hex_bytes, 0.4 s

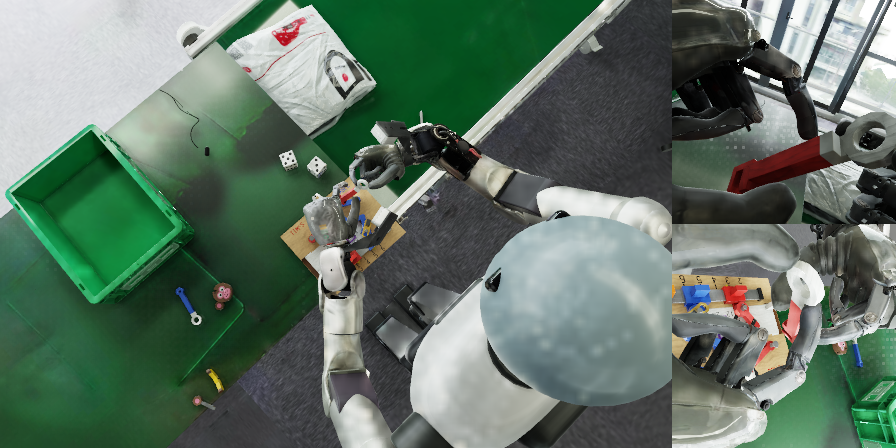R 57 961 270, -32 -15 -94, -93 26 27, 25, tips 91 101 104, 39 140 134, 15 103 70, -4 109 76, -20 105 68. L 25 994 255, 26 59 76, 51 59 -63, 31, tips 95 -105 96, 41 -145 134, 15 -102 70, -3 -112 70, -17 -107 70. Camera 1236, -1 98 18, 100 1 0

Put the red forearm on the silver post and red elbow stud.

800800800800800800FFF8008008008008008008008008008008008008008008007FC80781780280D7F5FFF7D07A87EB7F68A77C6800800800800800800800800800
